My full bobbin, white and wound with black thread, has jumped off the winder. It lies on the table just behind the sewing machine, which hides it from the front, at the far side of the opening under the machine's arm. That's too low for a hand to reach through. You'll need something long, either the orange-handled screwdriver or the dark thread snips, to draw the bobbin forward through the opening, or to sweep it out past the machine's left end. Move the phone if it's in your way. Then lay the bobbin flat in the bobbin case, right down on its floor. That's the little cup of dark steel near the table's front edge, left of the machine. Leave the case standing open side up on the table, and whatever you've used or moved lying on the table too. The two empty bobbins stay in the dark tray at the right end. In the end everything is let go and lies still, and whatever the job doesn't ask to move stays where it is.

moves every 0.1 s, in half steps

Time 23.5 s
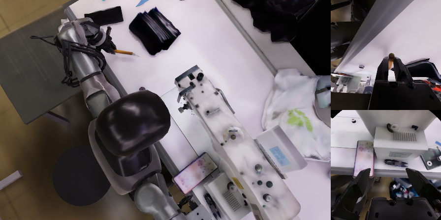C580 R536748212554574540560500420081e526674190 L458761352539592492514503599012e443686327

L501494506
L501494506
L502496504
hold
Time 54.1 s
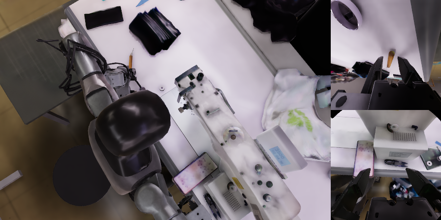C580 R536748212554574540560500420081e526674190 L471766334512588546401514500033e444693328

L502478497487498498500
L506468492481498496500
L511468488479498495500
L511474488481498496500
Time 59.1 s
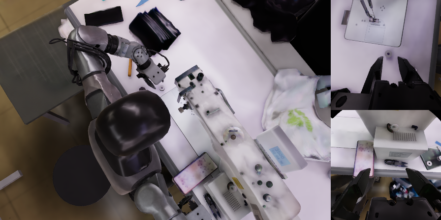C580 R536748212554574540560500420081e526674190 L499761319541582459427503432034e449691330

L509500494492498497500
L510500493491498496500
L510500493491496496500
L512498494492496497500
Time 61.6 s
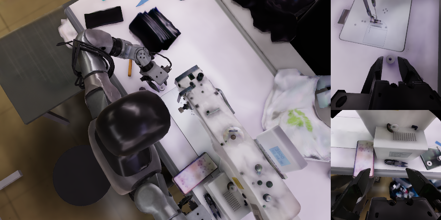C580 R536748212554574540560500420081e526674190 L502766317545576453429498429034e452697331

L497508500
L497506500502500501494
L497504498502500501494
L497504498502500501488
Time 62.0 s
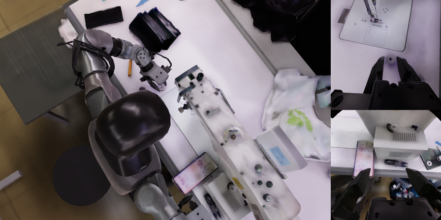C580 R536748212554574540560500420081e526674190 L503766317545576453429498429027e452697331

L497504498500502503488
L497504500502500501488
L497502500500500500489
L499502502500500500490
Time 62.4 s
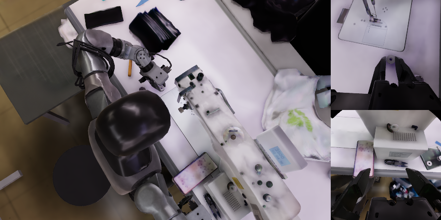C580 R536748212554574540560500420081e526674190 L502767317545576453429498429020e452697331

L497502500500500500494
L497502500499500502494
L497490500505500506494
L499478502511500513504
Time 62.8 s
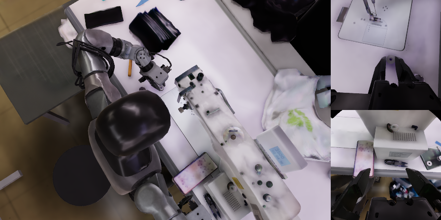C580 R536748212554574540560500420081e526674190 L502766317543578455429498429020e451696331

L498468499516500516500
L502466497514500515500
L502476497509500509500
L503488495
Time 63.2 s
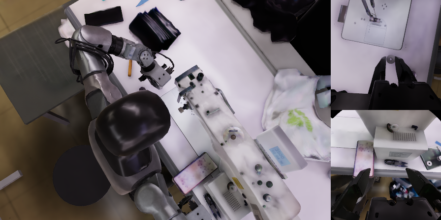C580 R536748212554574540560500420081e526674190 L501762317536585461429498430020e451692331

L504494498
L506494499
L507494500
L507494500
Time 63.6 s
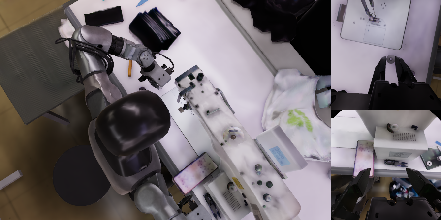C580 R536748212554574540560500420081e526674190 L501762317535585461429498430020e451691331

L506494499
L506496499
L503496500
hold
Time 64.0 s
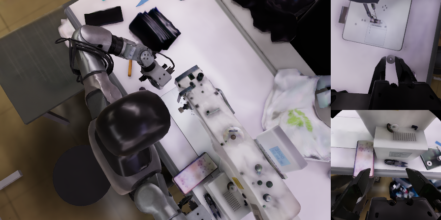C580 R536748212554574540560500420081e526674190 L502761317536585461429498430020e451691331

hold
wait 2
L488500499505500503500
L476500500507500507500
L466502500510500510500
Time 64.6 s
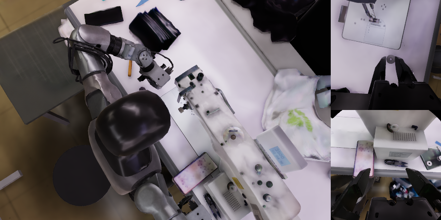C580 R536748212554574540560500420081e526674190 L500760317535586463429498429020e450690331

L462506498509500511500
L461508499509500511500
L462508498509502511500
L464506499510502510500
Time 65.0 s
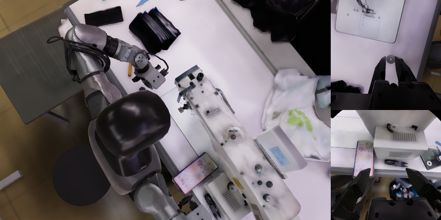C580 R536748212554574540560500420081e526674190 L494760317530590468429498429020e448687330

L474506499507502507500
L474506499507500507500
L474506499506500509500
L471506499506500509500
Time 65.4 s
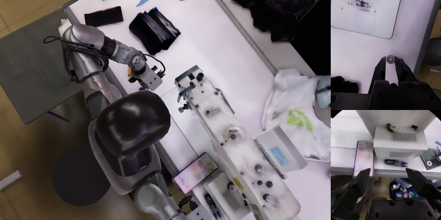C580 R536748212554574540560500420081e526674190 L491760317527592471430499429020e447685329

L473506500504500508500
L474506501505502506500
L477506501505502506500
L478506499505502506500
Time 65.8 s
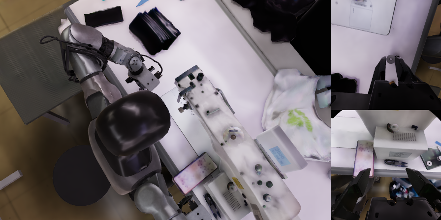C580 R536748212554574540560500420081e526674190 L488760317525593473429499429020e446683328

L478506499505500506500
L480506501505500506500
L481506499503500507500
L483506500503500507500
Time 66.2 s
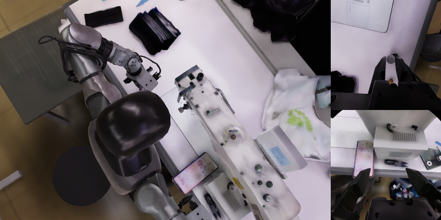C580 R536748212554574540560500420081e526674190 L486760317523594475429499429020e446683328

L483506500503500507500
L483504500504500505500
L482504502504500505500
L483506500504502505500
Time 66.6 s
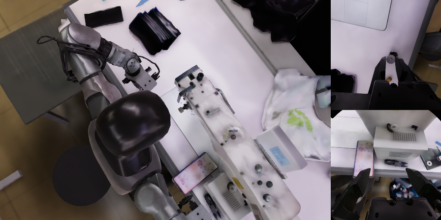C580 R536748212554574540560500420081e526674190 L485760317522595477430499429020e445682328

L483506500504502505500
L483506500504500505500
L481506499
L481506499
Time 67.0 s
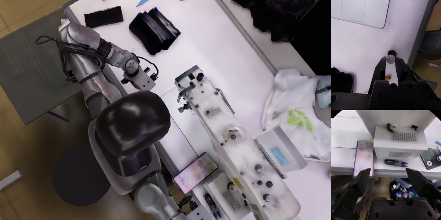C580 R536748212554574540560500420081e526674190 L483760317521595478430499429020e445681327

L483504500501500506500
L487504498
L488504499
L490504500
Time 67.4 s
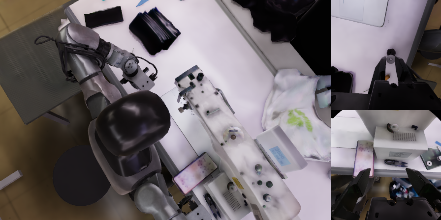C580 R536748212554574540560500420081e526674190 L483760317521596479430499429020e445681327

L490504500
L490504500
L491504499
L496502499
hold
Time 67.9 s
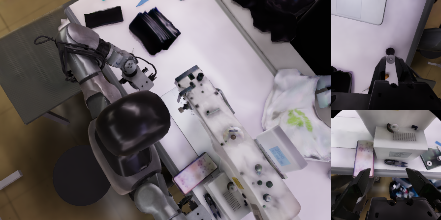C580 R536748212554574540560500420081e526674190 L482761317519596479430499429020e445681327

hold
hold
L502504497
L505508493
L509508491
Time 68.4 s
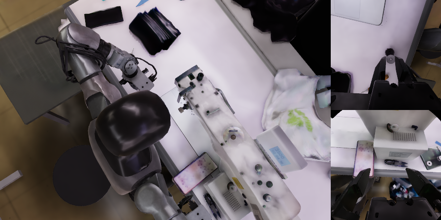C580 R536748212554574540560500420081e526674190 L482762316519596479430498429020e445682328

L509508491
L509506494
L509506494
L510504497
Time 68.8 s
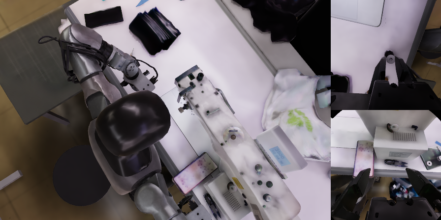C580 R536748212554574540560500420081e526674190 L482763315518596479429498429020e446684328

L508504496
L507502497
L508502496
L509502494498500496500
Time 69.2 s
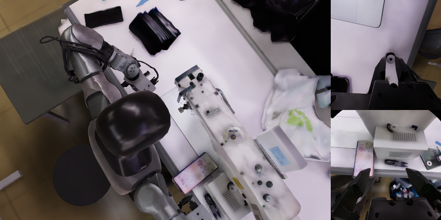C580 R536748212554574540560500420081e526674190 L483764315518596479429498429020e446685329

L508500496
L508500496
L508500496495500497500
L506500495
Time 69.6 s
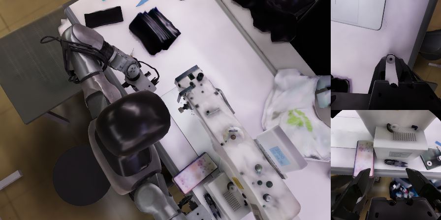C580 R536748212554574540560500420081e526674190 L484764314520595478429499430020e446685329

L505502496490500490500
L502502497484498484500
L504500501481500479500
L503500502481500479500
